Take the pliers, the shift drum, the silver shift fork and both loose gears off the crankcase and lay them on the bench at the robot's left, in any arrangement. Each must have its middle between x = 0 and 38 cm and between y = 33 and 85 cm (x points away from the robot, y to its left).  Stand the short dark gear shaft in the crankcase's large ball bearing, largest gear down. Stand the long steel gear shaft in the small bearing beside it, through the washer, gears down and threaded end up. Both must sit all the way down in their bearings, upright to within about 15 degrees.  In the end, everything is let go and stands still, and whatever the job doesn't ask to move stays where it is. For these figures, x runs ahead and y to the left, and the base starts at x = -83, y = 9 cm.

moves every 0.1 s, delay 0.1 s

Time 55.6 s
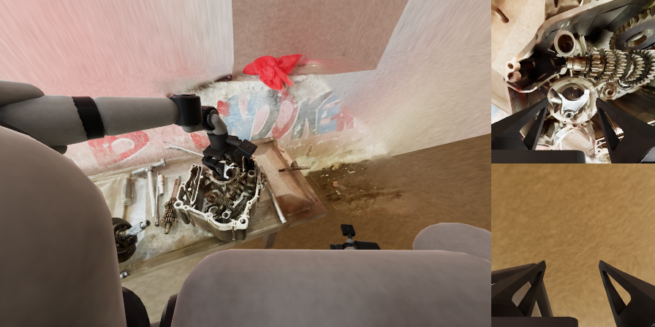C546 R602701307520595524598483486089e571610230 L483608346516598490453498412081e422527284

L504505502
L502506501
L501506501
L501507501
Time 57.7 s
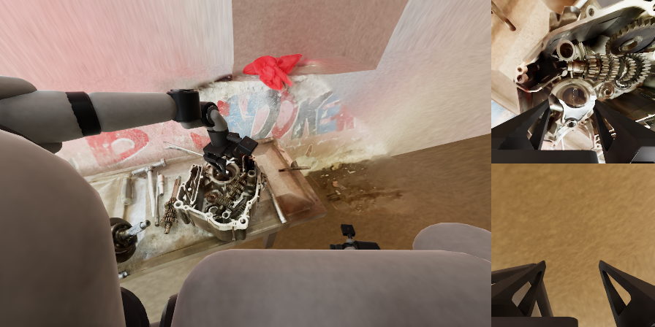C546 R602701307520595524598483486089e571610230 L484602346518598491452500412068e421524281

L441474493500489501490
L433488492500488501490
L431496490500488501490
L432497490501487500490
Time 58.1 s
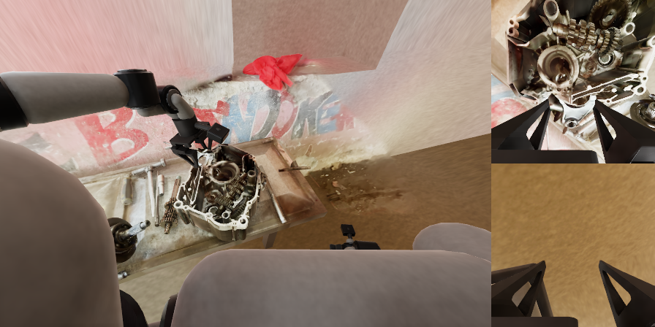C546 R602701307520595524598483486089e571610230 L462593343518598494464500407068e415516268

L430499489500486500490
L430499489500486500490
L431499489500487500490
L432498489500487500490
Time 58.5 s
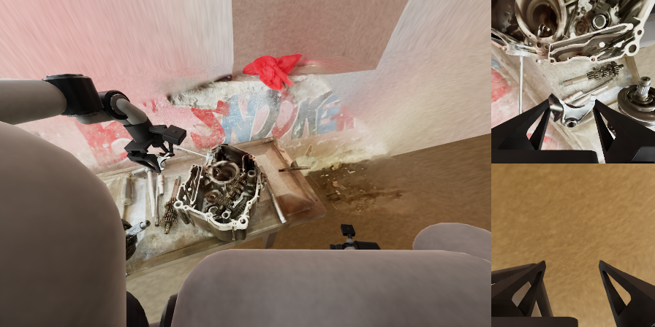C546 R602701307520595524598483486089e571610230 L435594339518598497481500402068e412513257

L432498490500487500490
L432496492501487500490
L433498492502487500490
L434502491501487500490
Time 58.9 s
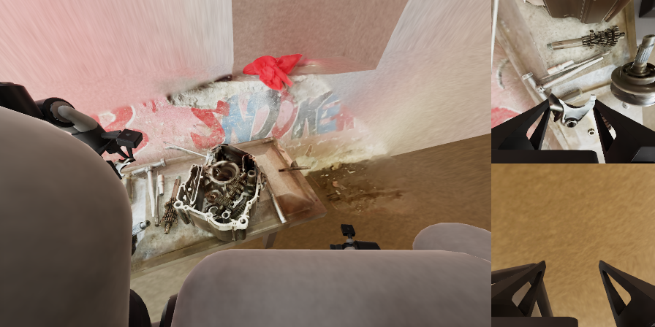C546 R602701307520595524598483486089e571610230 L407596334519598499499499400068e411512252

L437511491501487500490
L440519492501487499490
L446530493500488499490
L453538495500489499490
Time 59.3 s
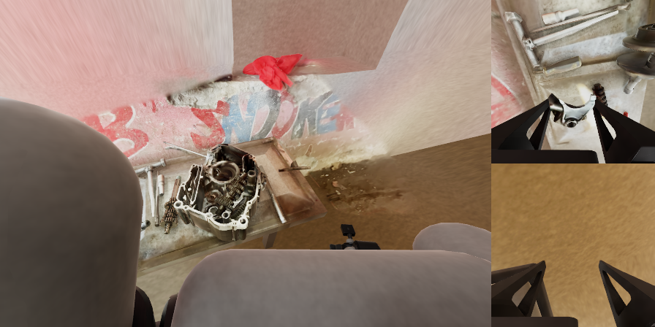C546 R602701307520595524598483486089e571610230 L380602329517598503518500402068e410517255

L468542498501492499490
L477542499501493499490e494534517
L490536502501497499490e496529512
L497534499
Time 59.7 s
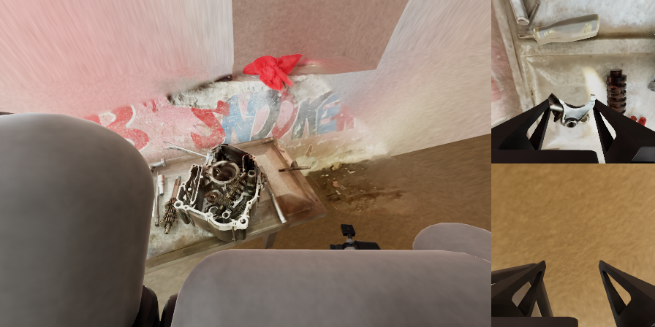C546 R602701307520595524598483486089e571610230 L367618329518598507530501404068e408529263

L499524499
L500513504
L500501507502500500516
L499497505501500500516
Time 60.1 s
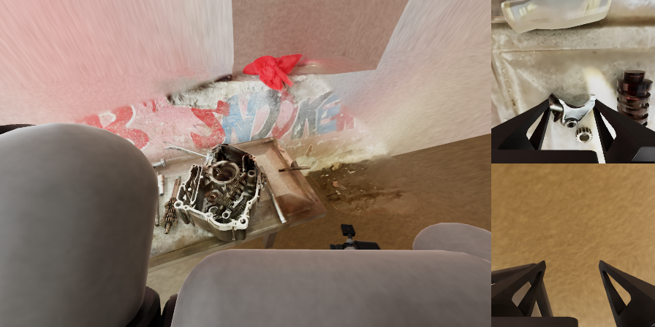C546 R602701307520595524598483486089e571610230 L366628327518598505530499404068e408536266

L499495504501500500514
L500495503
L500496503
L500496503
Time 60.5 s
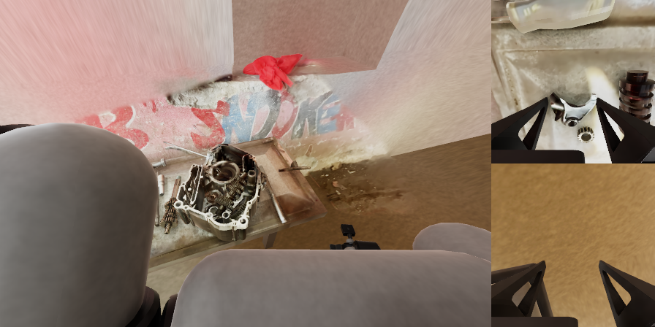C546 R602701307520595524598483486089e571610230 L366628328518598506530500405081e408536266

L501496503
L500497502
L500498501
L500498501
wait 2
L501490500
L501481500
L504470500500501500508
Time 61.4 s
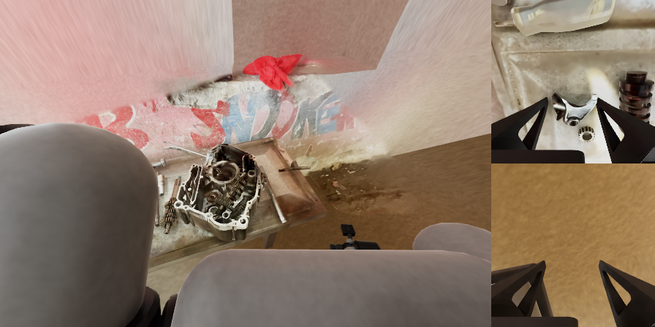C546 R602701307520595524598483486089e571610230 L367626328519598506529501404081e408535266

L506464497499501500508
L517459495498504500505
L527454495498508500500
L536451495499510500500
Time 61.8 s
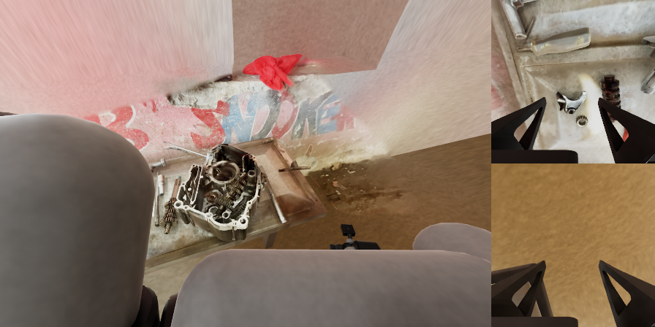C546 R602701307520595524598483486089e571610230 L373613328520598503523499403088e408524260

L539449494499509500500
L546458491498510499500
L551466491498511499500
L558481489497511499500
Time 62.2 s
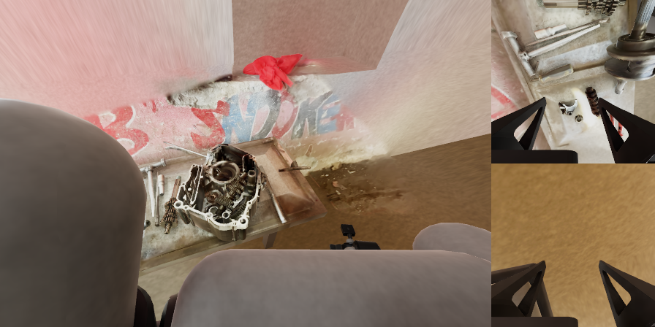C546 R602701307520595524598483486089e571610230 L391595326521598498507497400088e411512249

L560491489497510499500
L561497489497510499500
L560499489497510500500
L561500489497510500500
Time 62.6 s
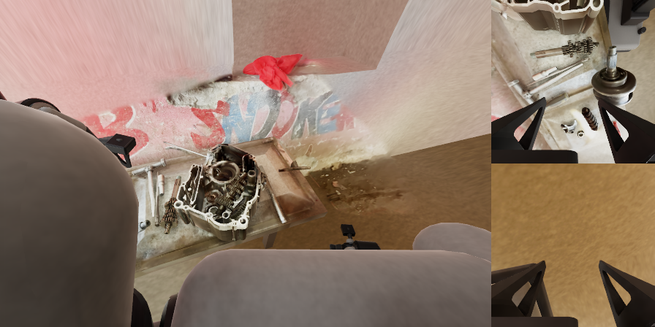C546 R602701307520595524598483486089e571610230 L421592322522597491490493401088e413508243

L561500490498510500500
L561500491498511499500
L564501491497512499500
L564502491497511499500
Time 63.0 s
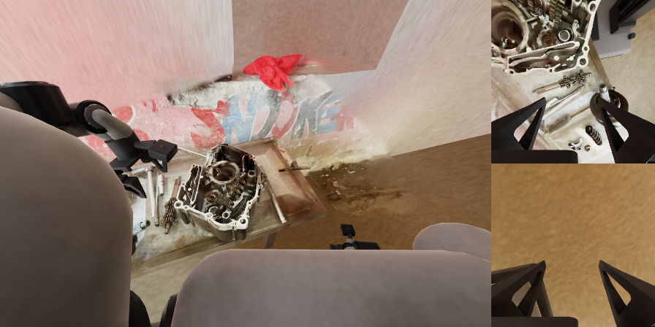C546 R602701307520595524598483486089e571610230 L442592319521597486477491403088e413508244

L565502490497511499500
L563501490497511499500
L562501491498511499500
L555501492498510499500
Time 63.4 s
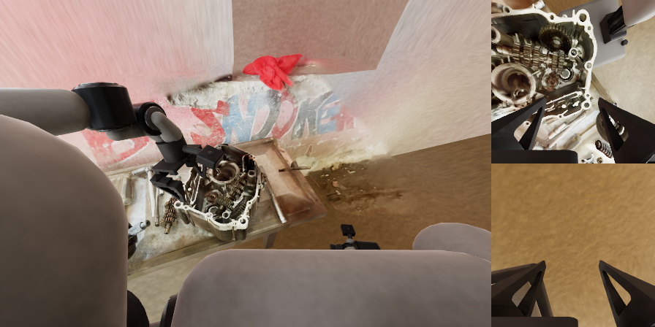C546 R602701307520595524598483486089e571610230 L468592315520596480463488408088e412512253

L549501491498510499500
L537501493498507500500
L531501494498506500500
L522501495499504500500
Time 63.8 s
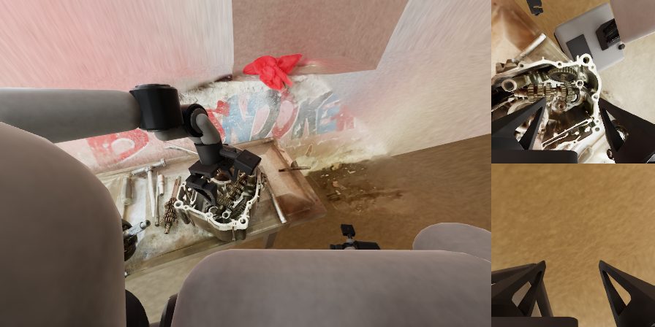C546 R602701307520595524598483486089e571610230 L486593313519595475453487413088e414517265

L518501495499504500500e509496514
L509500497e507493507
L503498503
L500498503
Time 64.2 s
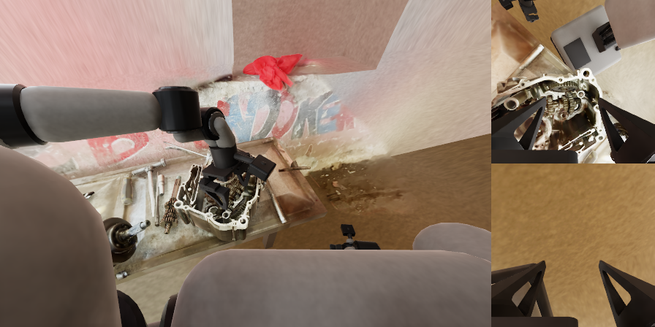C546 R602701307520595524598483486089e571610230 L491594311516595473449484415088e416517270

L500499502
L500499502
L500499502
hold
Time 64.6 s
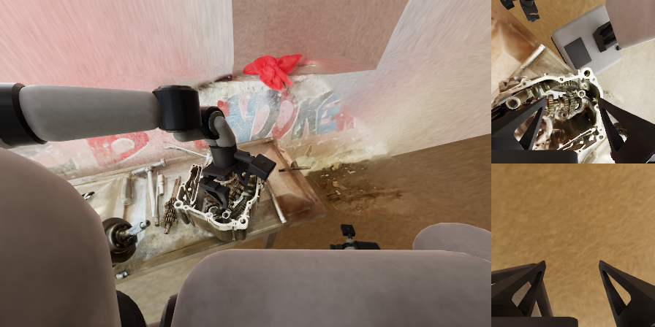C546 R602701307520595524598483486089e571610230 L491594311517595473449485415088e416517270

hold
hold
L504512500503500506500
L508522501505500510500
L511518498504502508500
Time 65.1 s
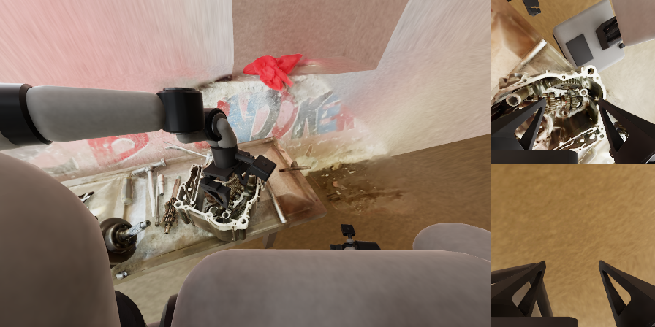C546 R602701307520595524598483486089e571610230 L491596312512596476452485414088e417517272

L508514498502502504500e511499515
L504515500502501503500e509497510
L501514501
L503507500
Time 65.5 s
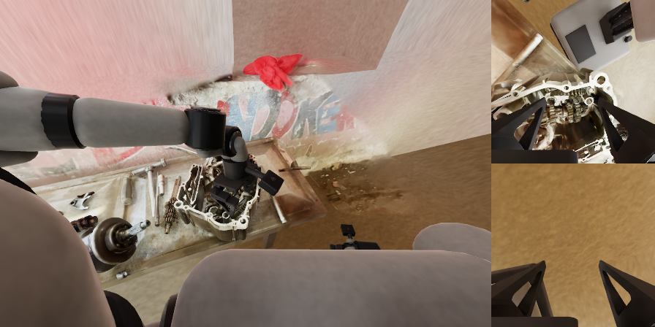C546 R602701307520595524598483486089e571610230 L494604312506598479451485414088e421519278

L500507500
L499508500
L500510498e505497504
L500509498e505496504
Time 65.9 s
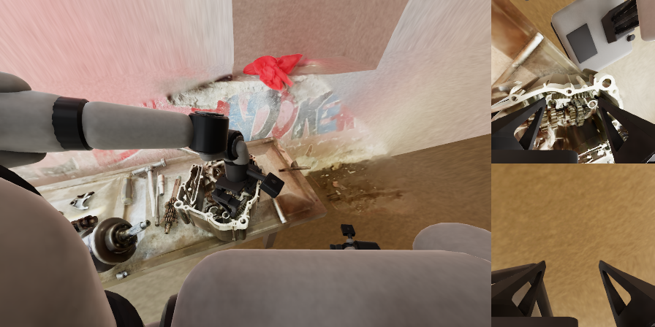C546 R602701307520595524598483486089e571610230 L494606312506598480451485414088e422520280

L500506499
L502506500
L501505499
L500502498500501500460
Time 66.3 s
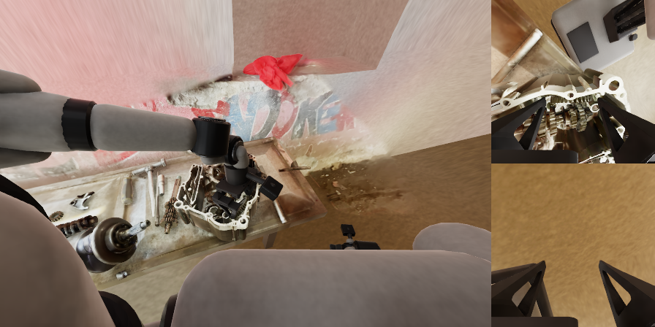C546 R602701307520595524598483486089e571610230 L494609313505598480452485413088e423519281

L500501498500501500460
L500501498500501500460
L500501498499501501460
L500501498500501501460
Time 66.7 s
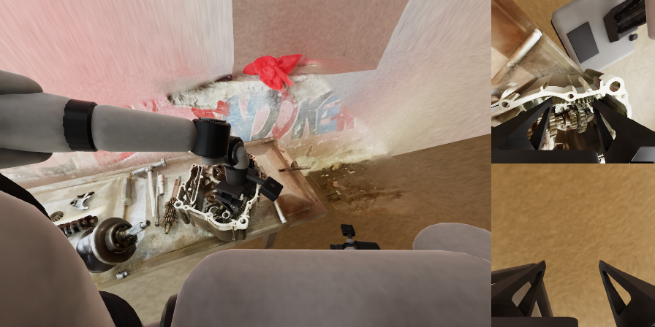C546 R602701307520595524598483486089e571610230 L494609313505598481452485414067e423520281

L500501498500501500460
L500501497
L500501498
L500501498
L500501497
L500501497
L499501498
L499501498
L500501498
L500500498497500497490
L499499498495500493490
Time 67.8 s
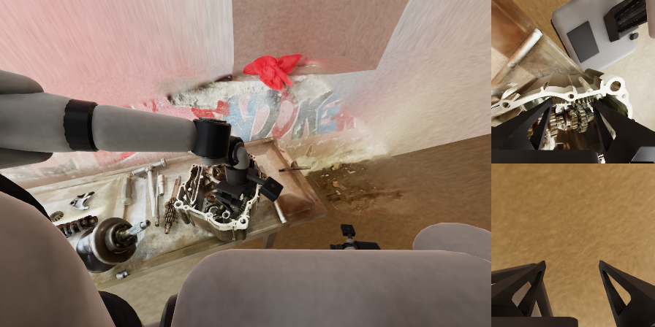C546 R602701307520595524598483486089e571610230 L494609313506598481451486414067e423520280

L500495498492499487490
L499493497490499484490
L499483498491499485490
L499473501493499489490
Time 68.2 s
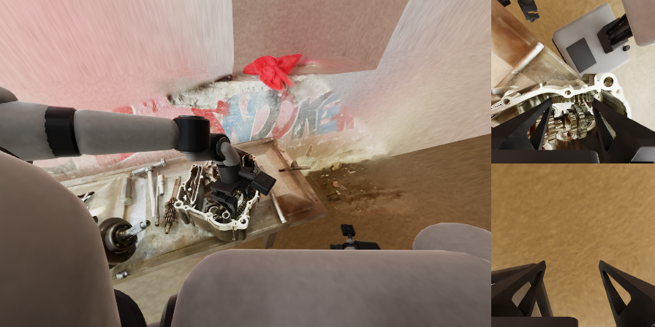C546 R602701307520595524598483486089e571610230 L494608312523593470448486416067e419521276

L499458503498498497490
L498449503501497504490
L483449501504495508490
L466455499504493510490
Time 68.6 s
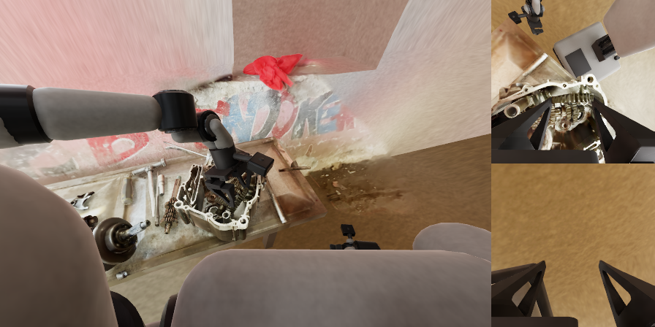C546 R603701307520595524598483486089e571610230 L493593311526591468450484415067e417515269

L445475496503491511490
L436489495503491510490
L431498493502492510490
L432497493502492510490
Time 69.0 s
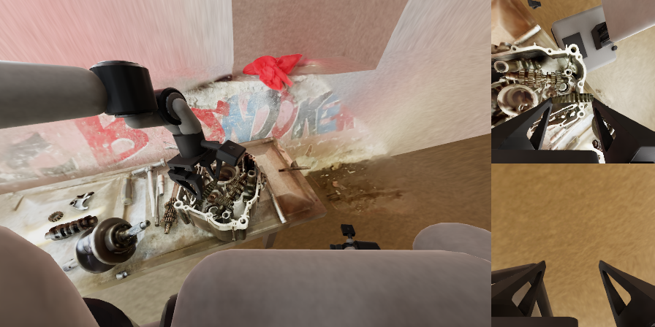C546 R602701307520595524598483486089e571610230 L472586310516595474462482409067e415507252

L432496494503492510490
L430496494503491510490
L431496493502491509490
L432496493502491509490
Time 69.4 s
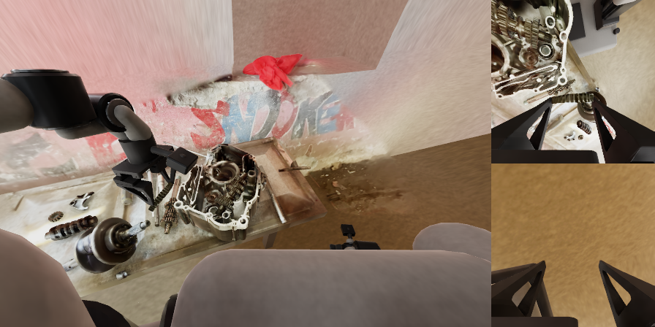C546 R602701307520595524598483486089e571610230 L446586307506598479474481405067e416505237

L431497493502492510490
L432497492502492510490
L432498491502491510490
L432499491502492510490
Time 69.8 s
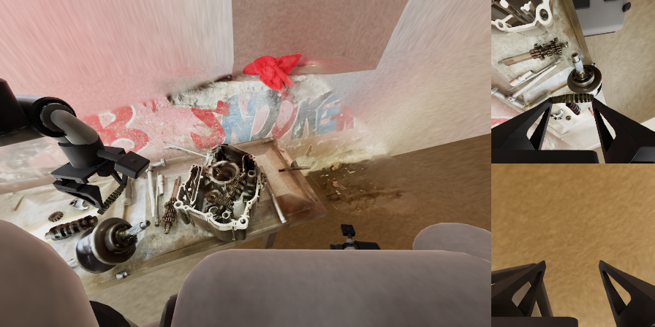C546 R602701307520595524598483486089e571610230 L418586305495598482487482403067e417504228

L432499493503492509490
L433498494503492509490
L433496495503492510490
L433495496503492510490
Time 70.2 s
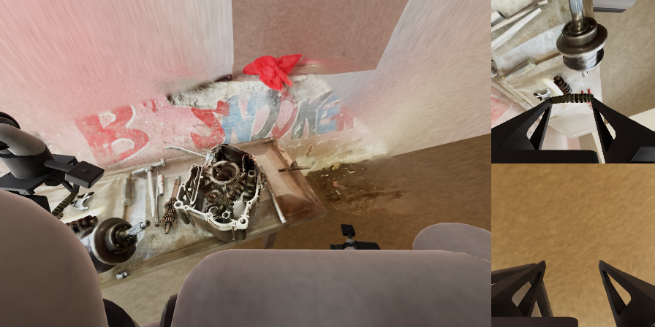C546 R602701307520595524598483486089e571610230 L388588301483597483502483401067e417504228

L433500496504492510490
L434505497504493511490
L440517498503493510490
L444525499503493510490
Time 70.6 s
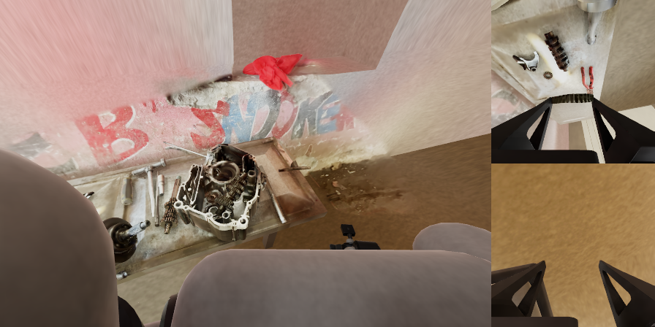C546 R602701307520595524598483486089e571610230 L364590298473595485514488402067e416505233

L450534500502493510490
L454538499502493509490
L466540500502495507490
L475539502502496505490
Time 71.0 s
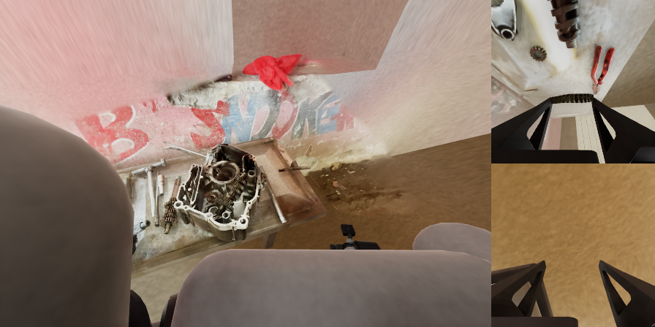C546 R602701307520595524598483486089e571610230 L342608295461591483525493403067e412512246

L488534504501498503490
L495528506
L499519506
L497511505
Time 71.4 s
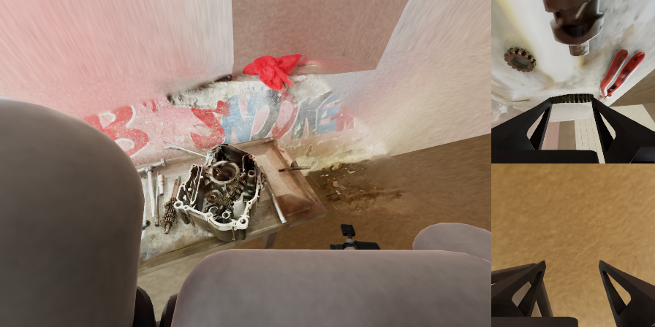C546 R602701307520595524598483486089e571610230 L340620296460590483525493404067e410519254

L496501504502499501516
L496496504503499501516
L497494505503499501514
L497494504
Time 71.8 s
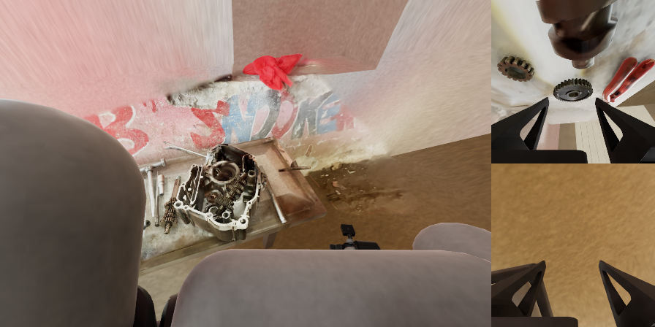C546 R602701307520595524598483486089e571610230 L340623296459590483525494404081e410521256

L498495504
L498495504
L498496502
L499496501
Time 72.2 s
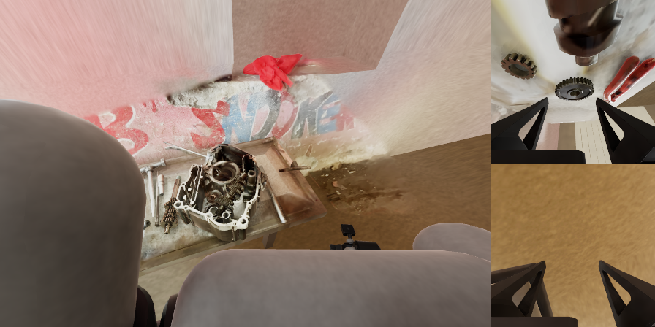C546 R602701307520595524598483486089e571610230 L340623297459590484526495404081e410521256

L499497501
L499498501
hold
hold
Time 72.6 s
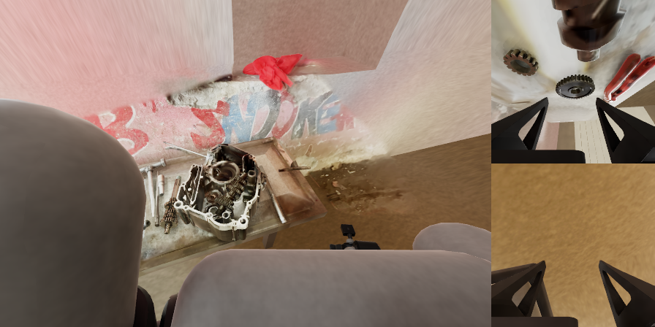C546 R602701307520595524598483486089e571610230 L339622297459590484527495404081e410521255

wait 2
L500490500
L501481500
L507471502499496498460
L514467504498492497460
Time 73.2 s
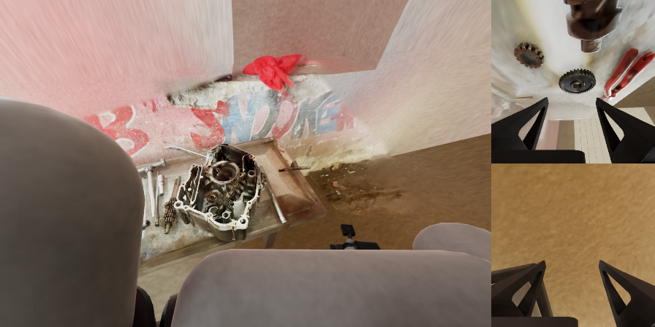C546 R602701307520595524598483486089e571610230 L339617298459590485528496404074e410519254

L532468514499485494469
L544469521499479492489
L552474527499476490500
L556479531500475489500
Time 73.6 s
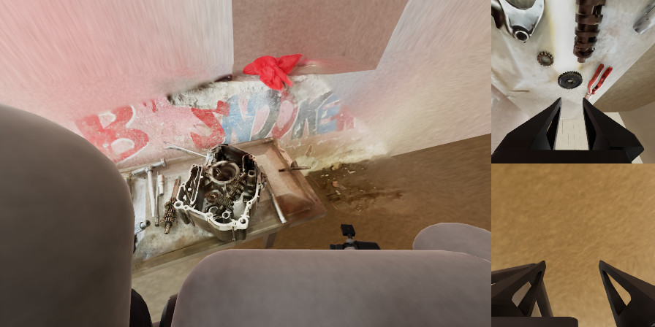C546 R602701307520595524598483486089e571610230 L352605302472593474551491414035e412514251

L561488532499476489500
L562493531499477489500
L564497531499476488500
L564499532498476488500
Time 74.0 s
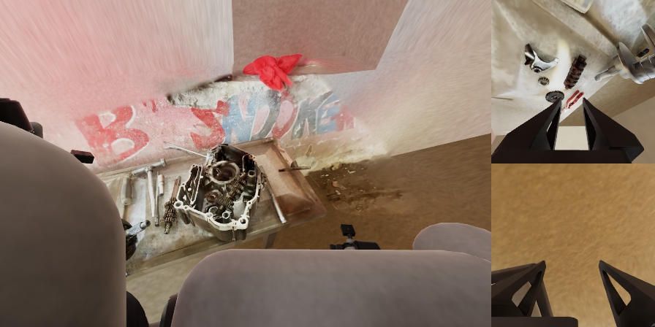C546 R602701307520595524598483486089e571610230 L374601313497595468577482439035e413514258

L564500532498476489500
L563500531499476489500
L562499530499476489500
L560500529498476489500
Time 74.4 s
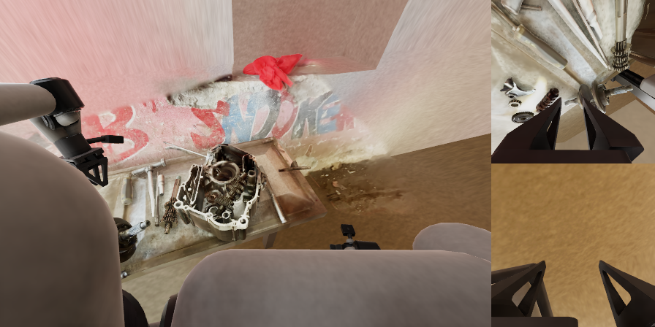C546 R602701307520595524598483486089e571610230 L399600326523593472590469470035e415518270

L555505525498478490500
L548509522498481491500
L536512515498484493500
L528515510498487494500e505514514
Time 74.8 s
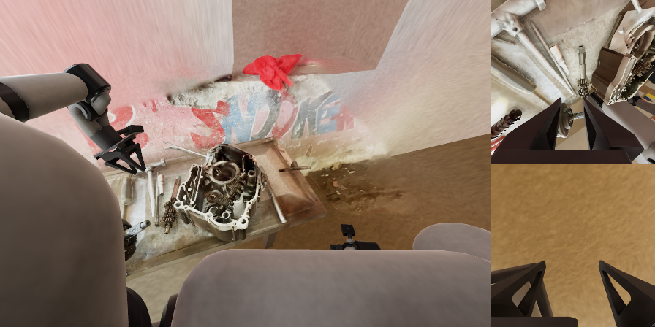C546 R602701307520595524598483486089e571610230 L420600337543588482590456499035e417524279

L519514505497491496500e506507511
L512509505498494498500
L508503504
L504501501
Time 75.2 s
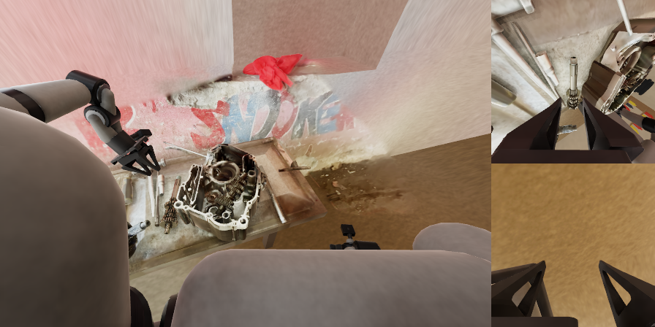C546 R602701307520595524598483486089e571610230 L427604340550586486587451511035e419528282

L500502498
hold
hold
hold
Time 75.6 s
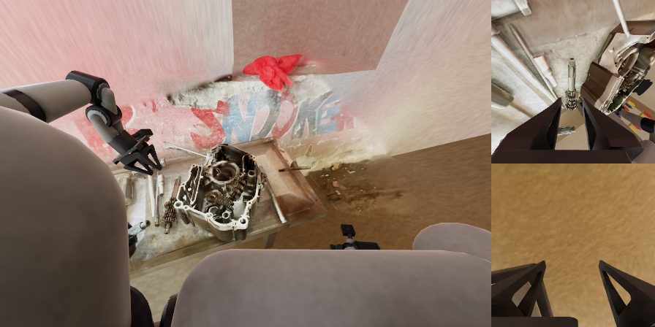C546 R602701307520595524598483486089e571610230 L428604340550585486587451511035e419529282

L507512492500501501500
L514523486
L510521485
L508519486499501502500
L511519488e502494497
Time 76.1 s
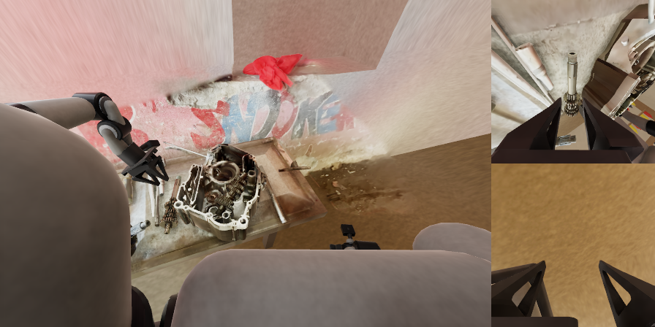C546 R602701307520595524598483486089e571610230 L432613335549586485587453511035e418529280

L513517488e503495499
L509512495
L510508501502502500500
L510510498
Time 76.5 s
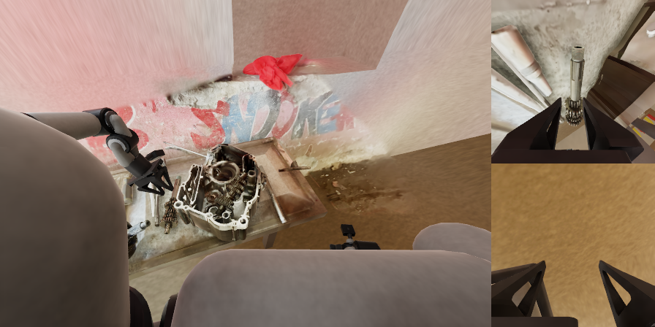C546 R602701307520595524598483486089e571610230 L435619332548586485588453511035e418529279

L507507497
L506507497
L506507498
L507507497
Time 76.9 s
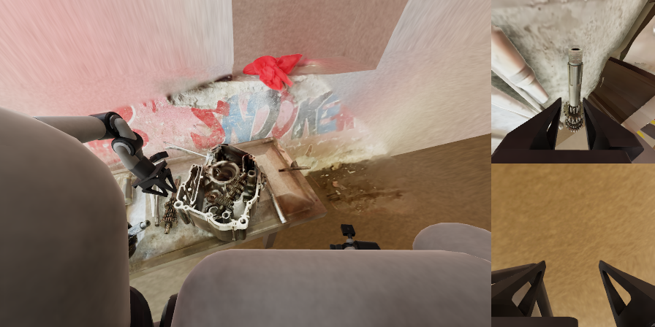C546 R602701307520595524598483486089e571610230 L437622332548587485588453510035e418530280

L507507497
L506507498
L506507497
L505505497
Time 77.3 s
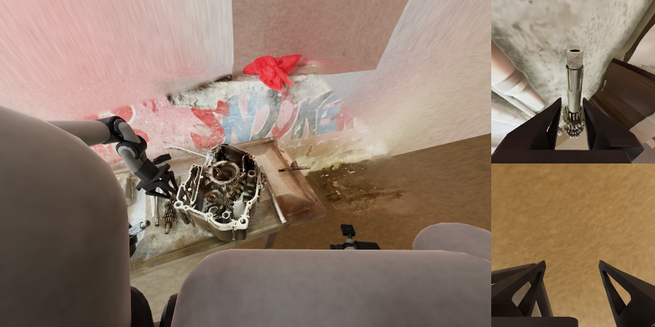C546 R602701307520595524598483486089e571610230 L439625331548587485588453510035e418531280

L504502498499501500464
L503501499499500500464
L501500499500500500479
L500501498500501500480
